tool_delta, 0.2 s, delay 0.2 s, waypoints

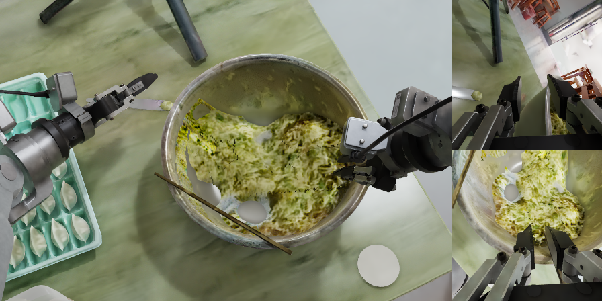R 160 889 372, -40 89 21, 22 -13 97, 19. L -121 933 532, 68 28 68, 51 -85 -15, 29. Camera 1065, 0 91 41, 100 0 0

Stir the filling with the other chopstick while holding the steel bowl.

R465518498500496498501 L480532526501481552501
